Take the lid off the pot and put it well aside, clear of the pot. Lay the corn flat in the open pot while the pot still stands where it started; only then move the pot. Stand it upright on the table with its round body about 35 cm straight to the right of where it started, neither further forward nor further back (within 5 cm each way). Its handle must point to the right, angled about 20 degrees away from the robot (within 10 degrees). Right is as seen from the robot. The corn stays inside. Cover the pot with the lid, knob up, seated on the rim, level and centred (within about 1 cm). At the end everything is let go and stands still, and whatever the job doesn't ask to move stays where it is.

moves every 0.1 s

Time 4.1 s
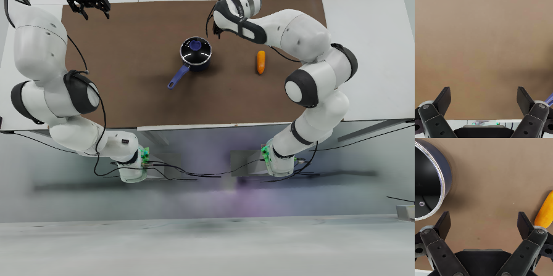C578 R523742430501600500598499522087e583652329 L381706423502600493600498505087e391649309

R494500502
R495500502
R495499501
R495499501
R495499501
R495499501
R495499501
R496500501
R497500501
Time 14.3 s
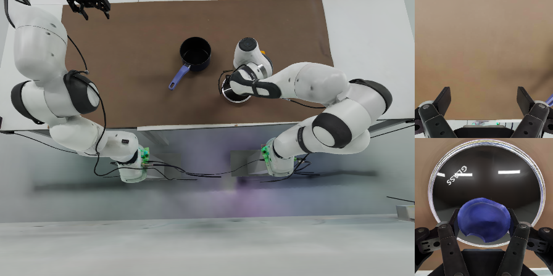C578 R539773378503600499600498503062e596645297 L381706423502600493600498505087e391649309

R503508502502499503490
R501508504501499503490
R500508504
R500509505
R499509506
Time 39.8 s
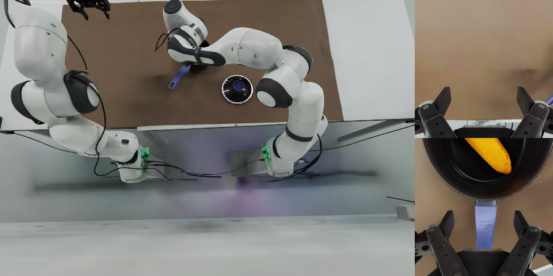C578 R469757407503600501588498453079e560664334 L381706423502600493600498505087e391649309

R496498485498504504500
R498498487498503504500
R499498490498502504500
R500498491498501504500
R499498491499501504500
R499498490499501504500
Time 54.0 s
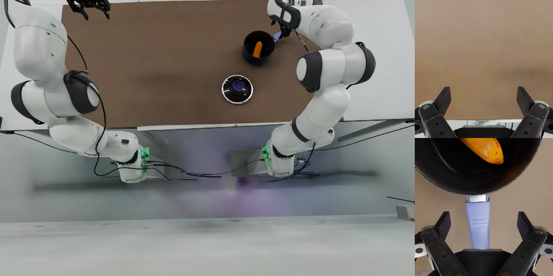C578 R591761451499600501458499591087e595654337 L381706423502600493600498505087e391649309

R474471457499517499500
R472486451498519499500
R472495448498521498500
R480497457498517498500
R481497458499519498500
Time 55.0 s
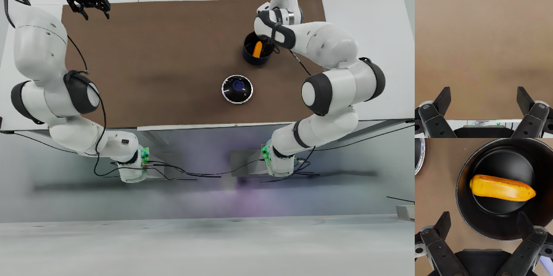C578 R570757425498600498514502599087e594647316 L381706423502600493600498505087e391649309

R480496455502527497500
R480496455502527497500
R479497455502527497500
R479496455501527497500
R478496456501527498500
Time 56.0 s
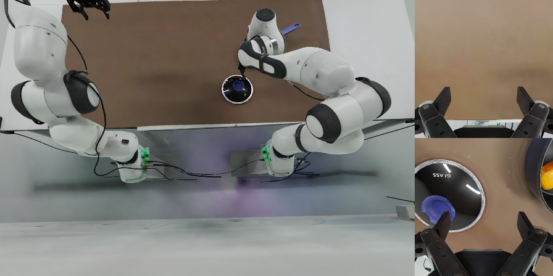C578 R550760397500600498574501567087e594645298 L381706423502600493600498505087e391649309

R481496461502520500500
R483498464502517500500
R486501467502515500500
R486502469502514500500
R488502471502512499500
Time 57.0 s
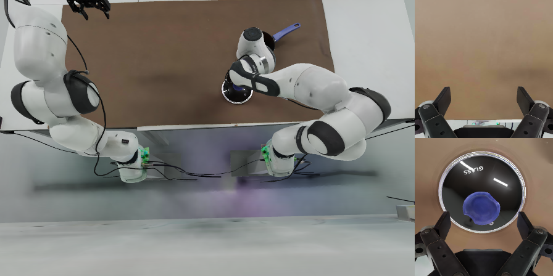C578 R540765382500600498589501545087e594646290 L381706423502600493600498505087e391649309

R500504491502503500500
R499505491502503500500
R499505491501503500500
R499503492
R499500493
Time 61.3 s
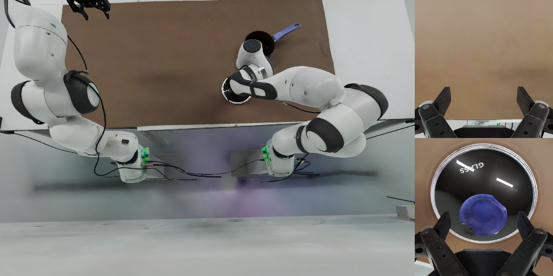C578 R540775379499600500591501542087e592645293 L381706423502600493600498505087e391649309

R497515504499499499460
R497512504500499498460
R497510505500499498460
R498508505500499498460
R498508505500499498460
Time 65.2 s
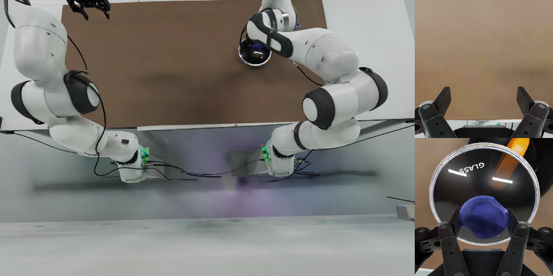C578 R560747421498600502598502520062e593646309 L381706423502600493600498505087e391649309

R523497537
R522500534
R522501533
R521501531499498498490
R519500527
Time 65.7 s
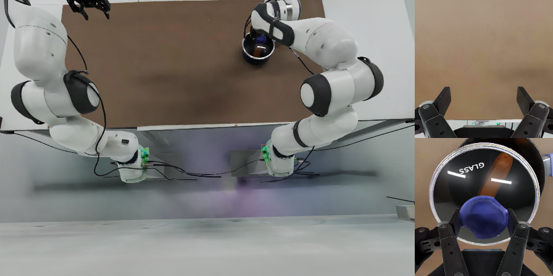C578 R566749431497600501598502519062e593647318 L381706423502600493600498505087e391649309

R514502521
R511503515499497498490
R509504511500497498490
R509503510500497498490
R509503510501497499490
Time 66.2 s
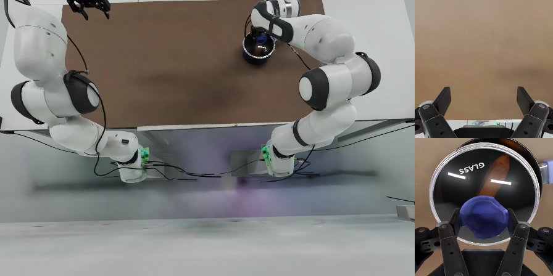C578 R567752433498600499598502518062e593648322 L381706423502600493600498505087e391649309

R509503510501497499490
R510503510501497499490
R509501509501497499490
R509499509501497498490
R508496508502497498490
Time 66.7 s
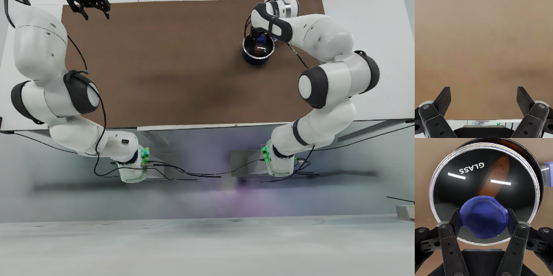C578 R567755434498600499598502518062e593649324 L381706423502600493600498505087e391649309

R508495508502497498490
R508495507502497499490
R508495507501497499490
R508495506501497499490
R508495506501497499490
R508495506501497499490
R508495506501497499490
R508495506501497499490
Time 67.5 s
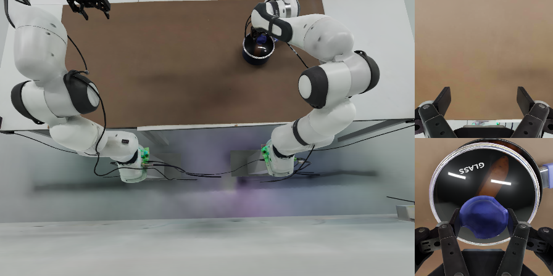C578 R568755435498600500598502519062e593649324 L381706423502600493600498505087e391649309

R507495506
R505496505
R502497503
hold
hold
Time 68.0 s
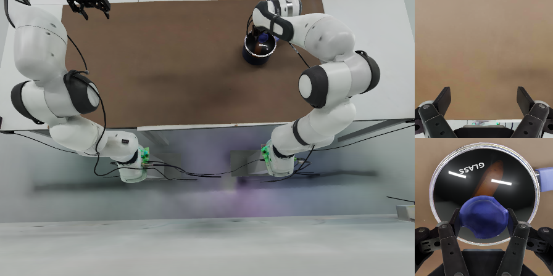C578 R569753436498600501598501521062e593649324 L381706423502600493600498505087e391649309

hold
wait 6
R500501501
R500502502
R500503502
R500503501
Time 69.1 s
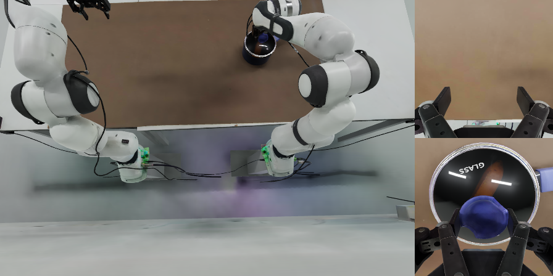C578 R569754436499600500598501521062e593649325 L381706423502600493600498505087e391649309

R500503501
R500503501
R500503501
R500503501
R500504501
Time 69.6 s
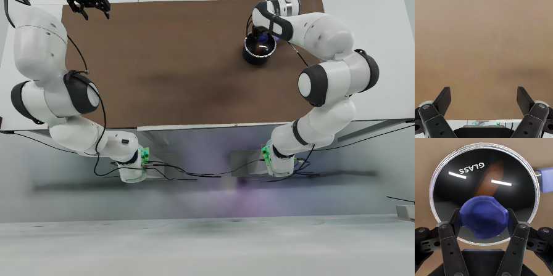C578 R569755436499600499598501521062e593649325 L381706423502600493600498505087e391649309

R500504501
R500505501
R500506502
R500505502
R500504502
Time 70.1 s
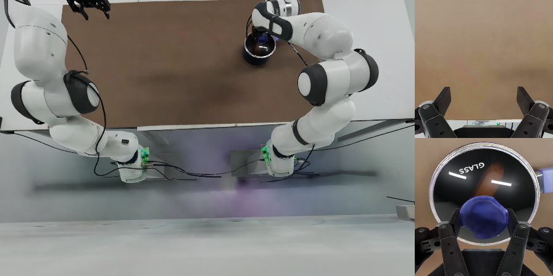C578 R569756436499600499598501521062e593650326 L381706423502600493600498505087e391649309

R500503502
R500503502
R500503501
R500503500
R500502499
R500502498
R500502498
R500502498
R500502498
R500502498
R500502498
R500502498
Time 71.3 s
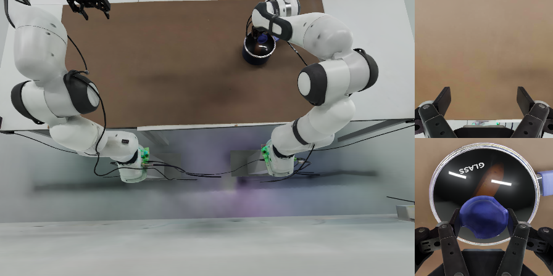C578 R569756437499600500598501521062e593650326 L381706423502600493600498505087e391649309

R500502498500501500526
R500502498500501500526
R500502498500501500526
R500502498500501500520
R500501497500501500506
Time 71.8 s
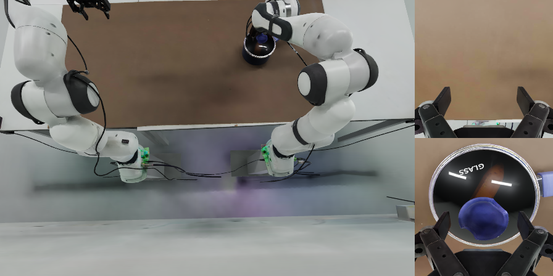C578 R569757437499600501598501521087e593650326 L381706423502600493600498505087e391649309

R500500497
R500500497
R500499497
R500499497
R500499497
R500499497
R500499497
R500490498
R500482498
R502464495
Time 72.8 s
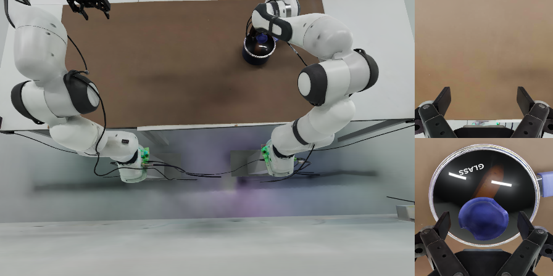C578 R569757437498600501598501521087e593650326 L381706423502600493600498505087e391649309

R503448492
R509436482
R514431473
R520434463
R523438456
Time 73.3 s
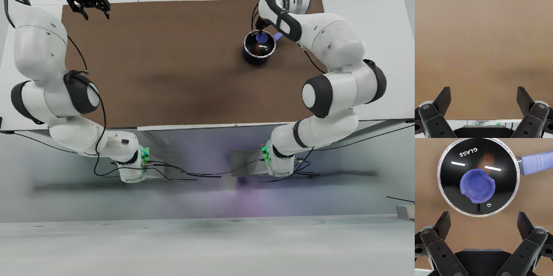C578 R574735431500600502598499519087e594647314 L381706423502600493600498505087e391649309

R524443452
R525447450
R520457454499498502500
R516465460499498502500
R508479472499497503500
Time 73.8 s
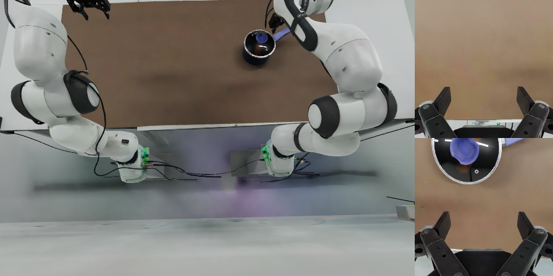C578 R583717418501600502598498518087e597645298 L381706423502600493600498505087e391649309

R503490483499497503500
R501497490498497503500
R499500493498498503500
R499499494498498503500
R499498494498498503500
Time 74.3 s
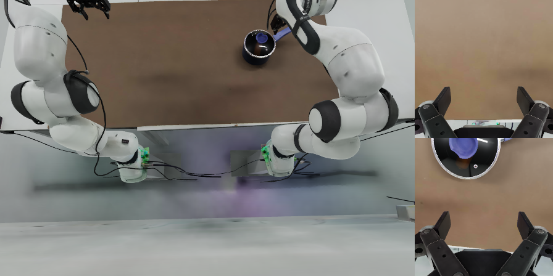C578 R583716416501600502598498519087e597645295 L381706423502600493600498505087e391649309

R499498494498498503500
R499498494498498503500
R499498495498498503500
R499498495498498503500
R498498496499498503500
R498497496499498503500
R497497496499498503500
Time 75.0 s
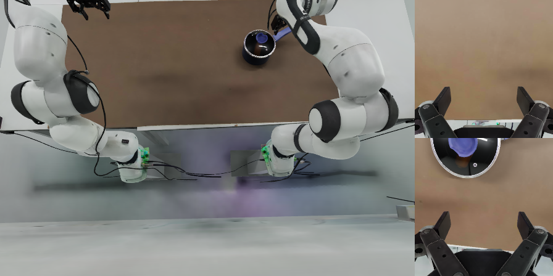C578 R584716415502600501598498519087e597645295 L381706423502600493600498505087e391649309

R497497496499499503500
R497497496499499503500
R497497496499499503500
R497497496499499503500
R497497496499499503500
R497497496499499503500
R497497497499499503500
R498497498
R499497499
R498497500
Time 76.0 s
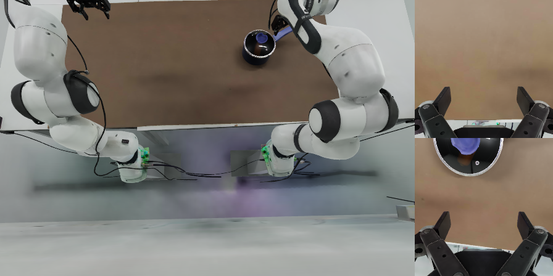C578 R584716414500600500598500520087e597645295 L381706423502600493600498505087e391649309

R498498500
R499498500
R499498500
R499498500
R499498500
R499498500
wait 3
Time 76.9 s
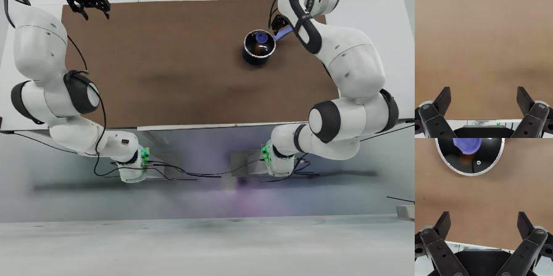C578 R583716414499600500598501520087e597645295 L381706423502600493600498505087e391649309

hold
hold
hold
hold
hold
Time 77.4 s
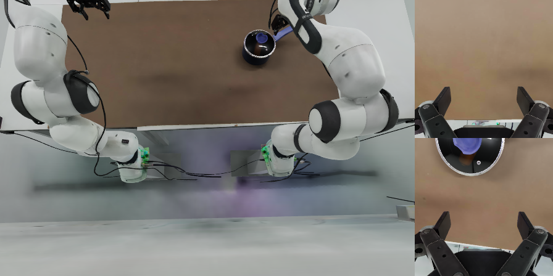C578 R583715414499600500598501520087e597645295 L381706423502600493600498505087e391649309

done
